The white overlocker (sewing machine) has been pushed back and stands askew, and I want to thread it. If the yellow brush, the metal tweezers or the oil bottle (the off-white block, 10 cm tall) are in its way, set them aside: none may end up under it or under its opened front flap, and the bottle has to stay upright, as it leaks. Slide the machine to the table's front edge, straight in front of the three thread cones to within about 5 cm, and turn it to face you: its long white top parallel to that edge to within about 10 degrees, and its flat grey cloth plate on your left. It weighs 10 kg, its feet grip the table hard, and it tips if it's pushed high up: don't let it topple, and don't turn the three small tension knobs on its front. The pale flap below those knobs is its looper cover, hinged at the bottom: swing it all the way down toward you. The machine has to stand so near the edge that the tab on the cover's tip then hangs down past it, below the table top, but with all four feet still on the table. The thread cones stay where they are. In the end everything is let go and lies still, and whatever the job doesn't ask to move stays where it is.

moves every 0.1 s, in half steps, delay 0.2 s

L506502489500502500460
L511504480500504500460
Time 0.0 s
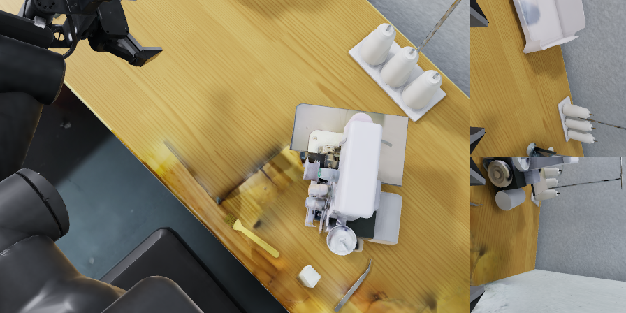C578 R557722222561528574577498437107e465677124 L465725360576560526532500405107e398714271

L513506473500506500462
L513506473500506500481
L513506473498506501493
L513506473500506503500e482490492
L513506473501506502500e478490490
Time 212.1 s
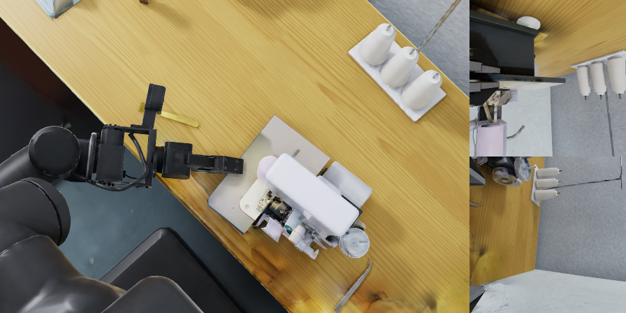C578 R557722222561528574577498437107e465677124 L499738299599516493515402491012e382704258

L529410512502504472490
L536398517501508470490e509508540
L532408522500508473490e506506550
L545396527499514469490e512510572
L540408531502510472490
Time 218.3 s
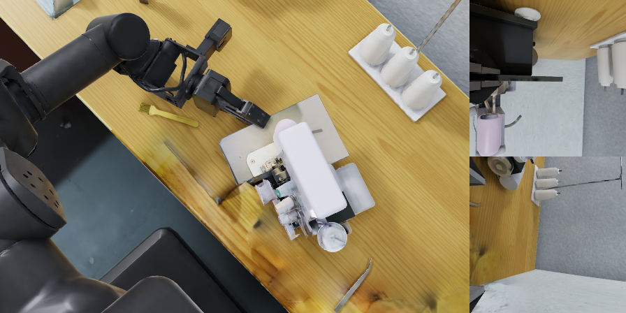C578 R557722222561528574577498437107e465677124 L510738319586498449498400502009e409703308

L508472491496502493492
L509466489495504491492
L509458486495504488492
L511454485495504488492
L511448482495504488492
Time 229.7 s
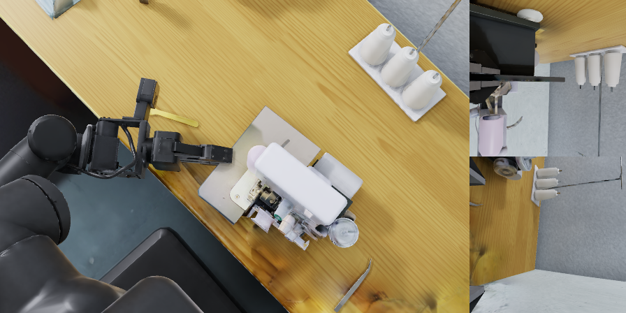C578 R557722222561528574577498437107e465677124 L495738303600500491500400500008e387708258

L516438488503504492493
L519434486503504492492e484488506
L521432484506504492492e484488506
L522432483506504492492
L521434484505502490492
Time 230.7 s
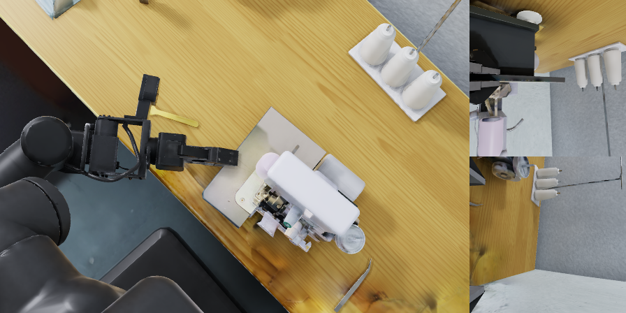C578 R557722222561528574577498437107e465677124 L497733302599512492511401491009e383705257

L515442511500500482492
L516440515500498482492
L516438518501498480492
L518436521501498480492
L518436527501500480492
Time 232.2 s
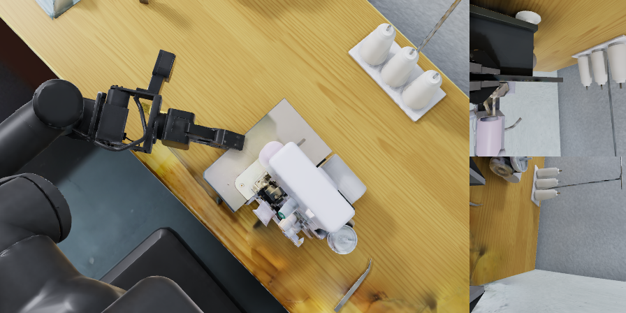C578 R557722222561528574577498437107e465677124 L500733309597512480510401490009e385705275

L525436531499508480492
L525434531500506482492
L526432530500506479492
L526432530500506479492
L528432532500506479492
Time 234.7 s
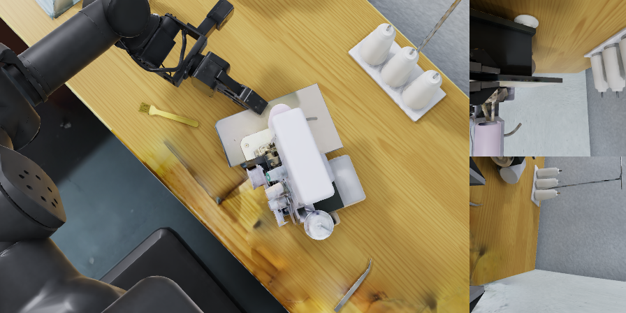C578 R557722222561528574577498437107e465677124 L509738325583512446507401488011e411699313

L519454515489500481493
L520452511490500482493
L519452510489500481492
L518454511487500479492
L518450508490500482492e512486514
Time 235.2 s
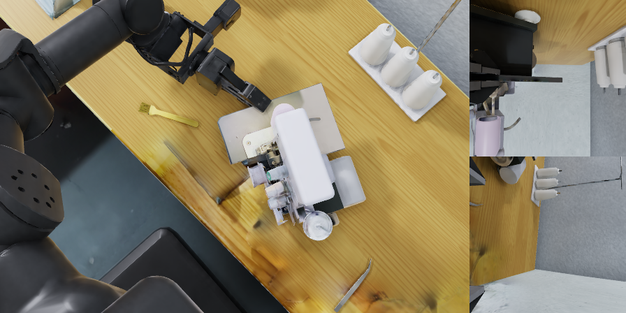C578 R557722222561528574577498437107e465677124 L510737326581504442502400496009e417697317

L516452510493500485493e505484515
L514456509494500487493
L512460511495498485493
L512462511497498487492
L514466509496498490492
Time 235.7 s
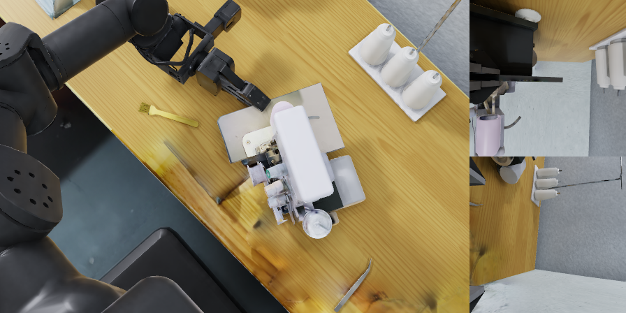C578 R557722222561528574577498437107e465677124 L510738327581500441500400501008e419696318

L515468508496498490492
L517470507498498491492
L515474508498498491492
L512478511499498493492
L511482512500498494492
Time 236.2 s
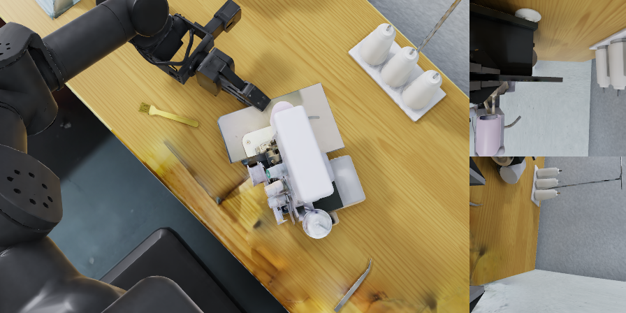C578 R557722222561528574577498437107e465677124 L510738327581499441500400501009e419696318

L508484512502496496492
L506488513502496496492
L505490515502496496492e499490508
L505490515e499488508
L505490515
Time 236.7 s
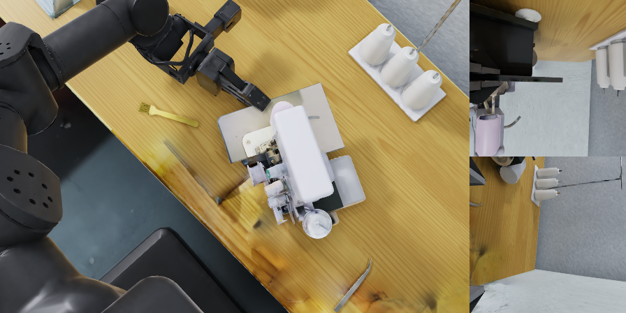C578 R557722222561528574577498437107e465677124 L510738327581499441500400502009e419696318

L508490512
L511490509
L500500500500500500492
hold
hold
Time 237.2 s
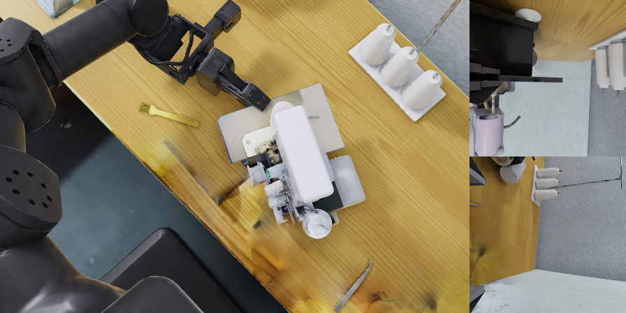C578 R557722222561528574577498437107e465677124 L510738327581499441500400502009e419695319

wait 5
L504492499499500498492
L507484496499500496492
L510478494498502494492
L512472489495502491492
L514464488495502488492
L518458487494502487492
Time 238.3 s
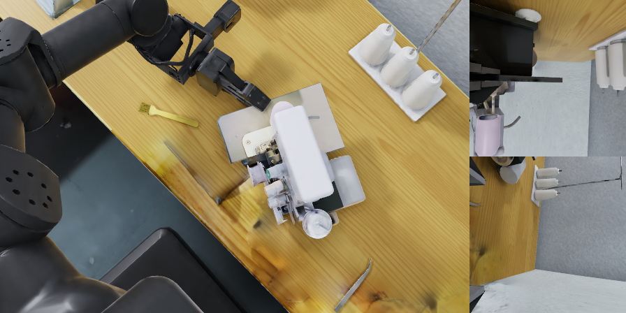C578 R557722222561528574577498437107e465677124 L510738327581499441500400501009e418695319

L517454483495504488492
L514450480496504490493
L513446478499504490493
L510446475499504490492
L509448474499504490492
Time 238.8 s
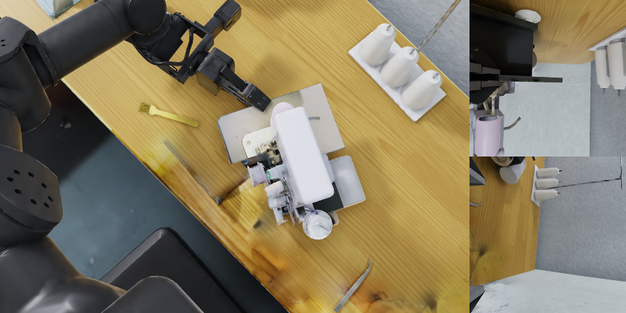C578 R557722222561528574577498437107e465677124 L511737326581503441502400498009e416694319

L509448474499506490492
L509450471499506493492e483486504
L509450471500504494492e480486504
L506456471496506493492
L503462470495506491492
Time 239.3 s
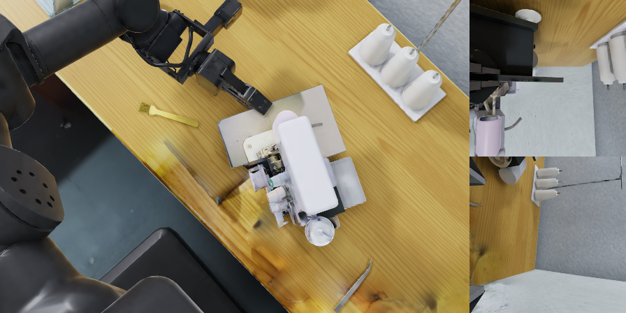C578 R557722222561528574577498437107e465677124 L511734324581508441504400491008e412692319

L502468469493506492492
L501472467492506494492
L498476467490506495492
L495478464489506494492
L490476464489502494492
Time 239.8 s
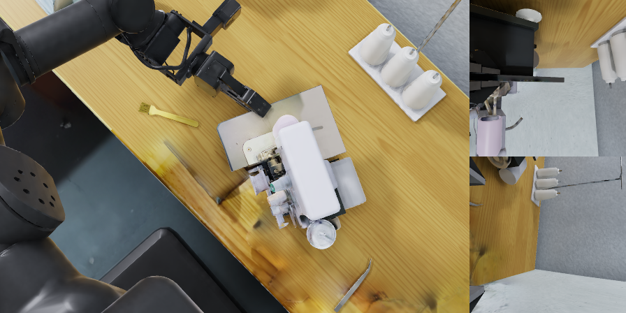C578 R557722222561528574577498437107e465677124 L510733322581511442505401488008e408691319

L487474461492498494492
L484472461492496494492
L484470461491496492492
L486470462491496492492
L488470462491496492492
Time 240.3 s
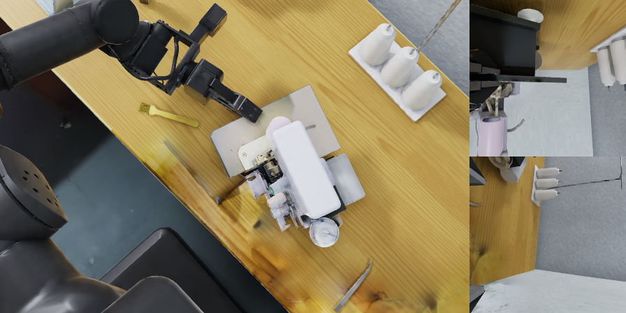C578 R557722222561528574577498437107e465677124 L506734320584512447507401489009e401690317

L490468461492496491492
L490466461492496491492
L490464461491494492492
L488464462492494491492
L490464464492494491492
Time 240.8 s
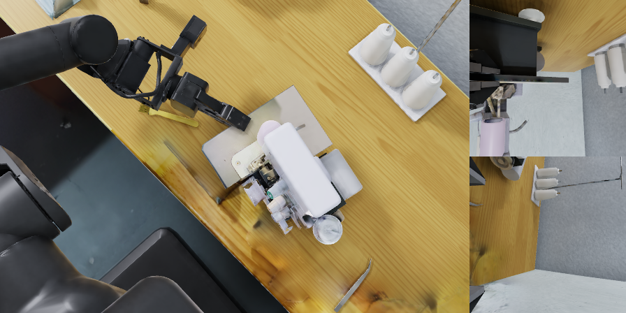C578 R557722222561528574577498437107e465677124 L501734317589512456508401490009e391685313

L493462464492494491491
L500460463494494490491
L504460462494494490491
L504460462494494490491
L499460459492494491491
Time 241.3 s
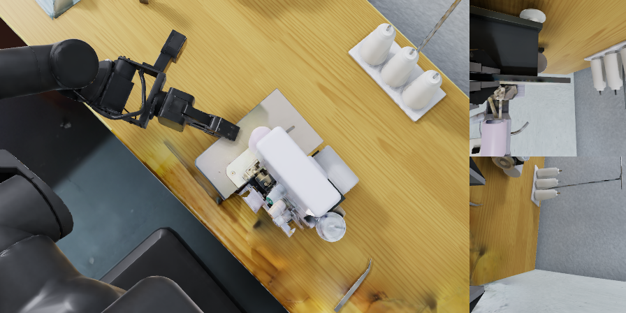C578 R557722222561528574577498437107e465677124 L497735313593513465510401490010e383680309

L497464463491496489491e476500473
L498466470491498487491e484508472
L508468485491498484491
L516466494490500479491
L516466497491502481491
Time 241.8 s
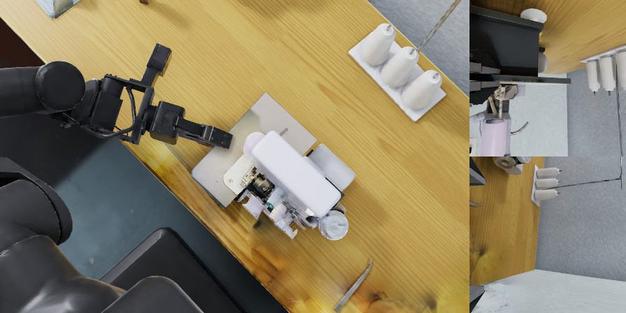C578 R557722222561528574577498437107e465677124 L494735309595512472511401493010e378679304

L513464502491502481492
L507464508491502481492
L506464510491500481492
L512454508493500480492
L515460508494500484492
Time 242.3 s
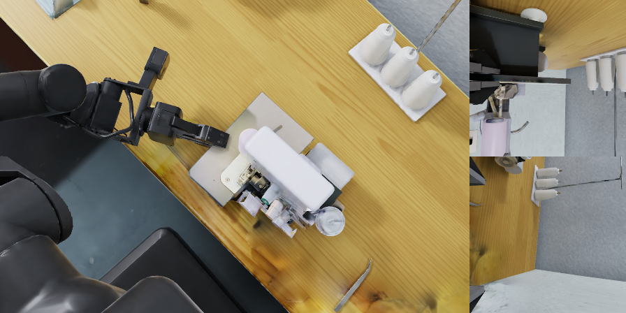C578 R557722222561528574577498437107e465677124 L493738310596505472505400498009e379683303

L516464510495498485492
L519468510497498487492
L516470512497498487492
L512474516498498489492
L506474516499496490492
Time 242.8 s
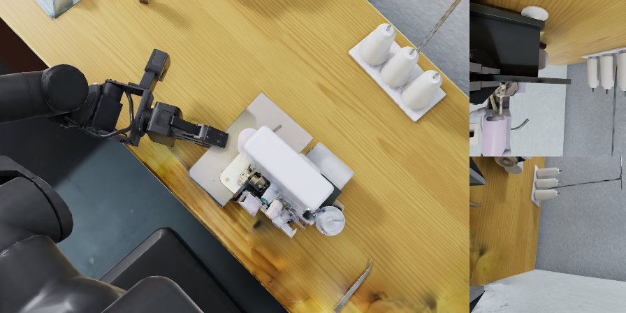C578 R557722222561528574577498437107e465677124 L493738310596501472501400502009e380685302

L504478517501496492492
L506482516502496493492
L509484516502496496492
L510488518
L509492516502496499492
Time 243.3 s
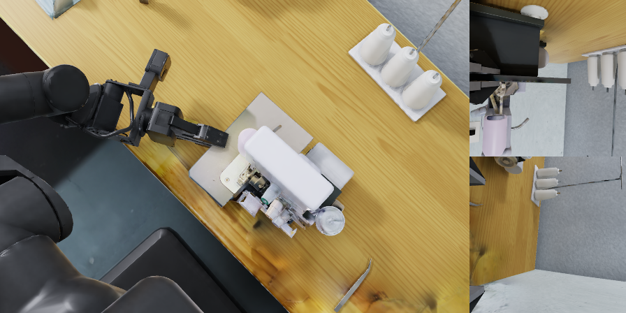C578 R557722222561528574577498437107e465677124 L493738310596499471500400502009e381685302

L506496519
L501498520503494500492
L501498520503494500492
L501498520
L503498519
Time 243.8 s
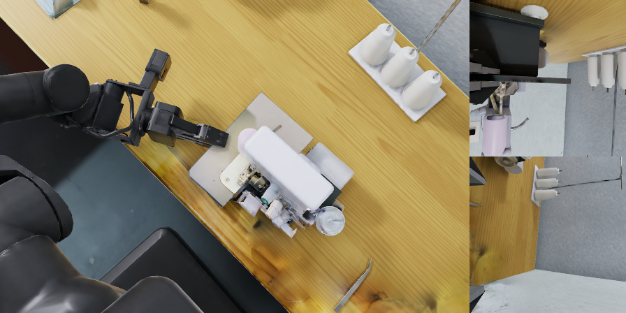C578 R557722222561528574577498437107e465677124 L493738310596499471500400502009e381685302

L503498519
L500500500500500500492
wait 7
L501500502500500500515
L501500502500500500515
L500500500500500500512
hold
hold
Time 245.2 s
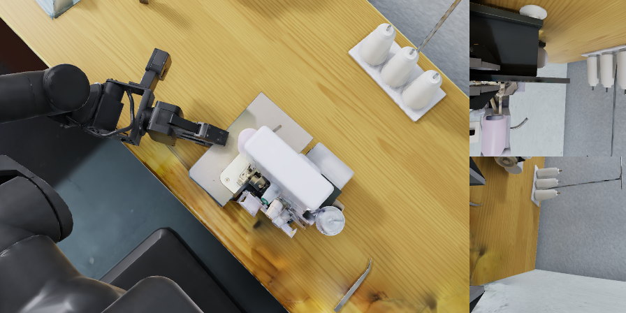C578 R557722222561528574577498437107e465677124 L493738311596499472500400502020e381685302

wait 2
L496500501500494500500
L491498502503488500500
L490498501503486500500
L493498498502490499500
L496500498
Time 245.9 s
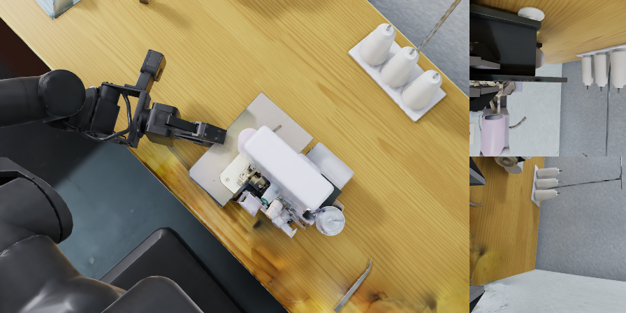C578 R557722222561528574577498437107e465677124 L492738311597500477500400500022e379684301

hold
hold
hold
Le499518477
Le499538456
Le502546445
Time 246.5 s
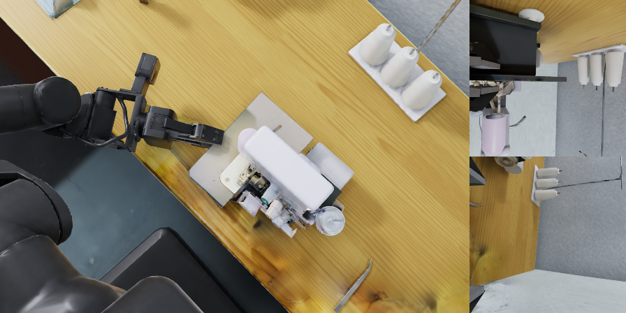C578 R557722222561528574577498437107e465677124 L491737311598500480500400500022e377685298

L501498504e508548442
L501498504e514554440
Le522558433
L497504503e529560430
L496504501e535562430
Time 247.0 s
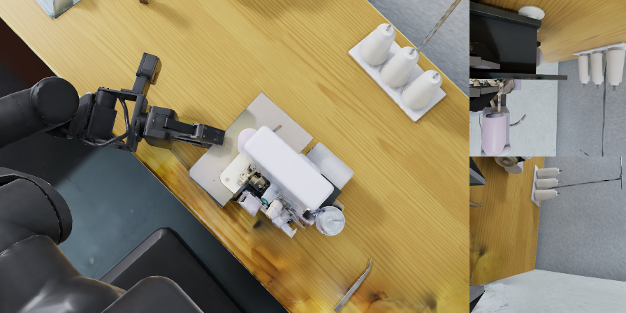C578 R557722222561528574577498437107e465677124 L492737311598499480499400500022e378693288

L497504500e543562431
L497504500e551560434
L497504500e558558439
L496506498e564556442
L497506497e570554447
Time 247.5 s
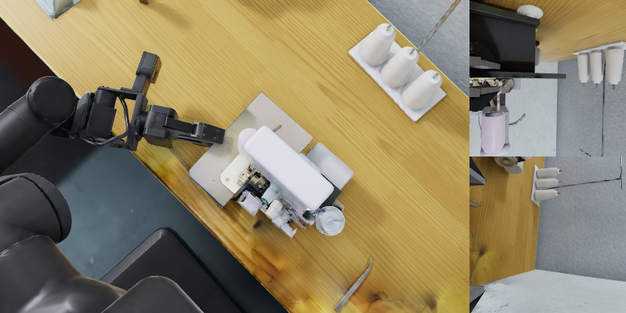C578 R557722222561528574577498437107e465677124 L492737311598499480499400499022e385705275

L497506497e577552451
L499506496
L499506496
L496508490
L499506493
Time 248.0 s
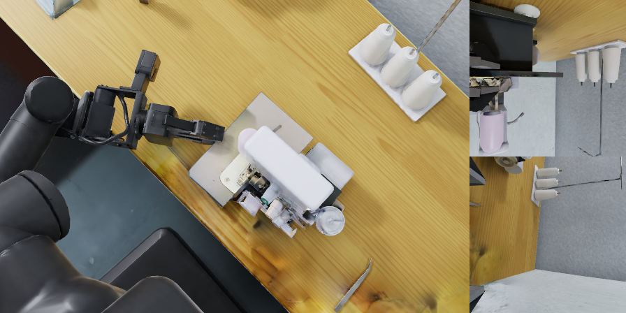C578 R557722222561528574577498437107e465677124 L492736312598499481498400499022e395713267

L499504496
hold
hold
hold
hold
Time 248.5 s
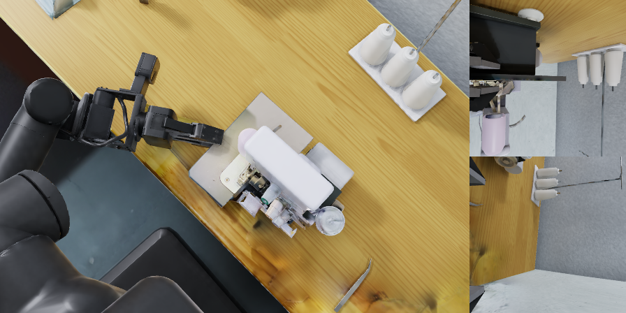C578 R557722222561528574577498437107e465677124 L491737311598500480499400500022e397715265

hold
hold
L504500502501502502500
L508502501
L506500500e477486520
L503502500498502501477e475486517
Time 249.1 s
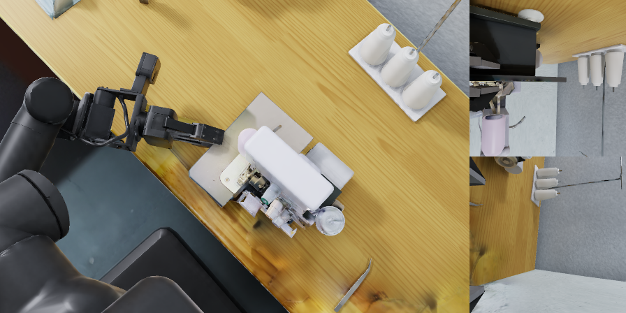C578 R557722222561528574577498437107e465677124 L492738311598500480500400500022e398715266

L496506493498502504477
L500502494498500501488
L499500496499500498493
L499500496499502498493
L500500497500502500493
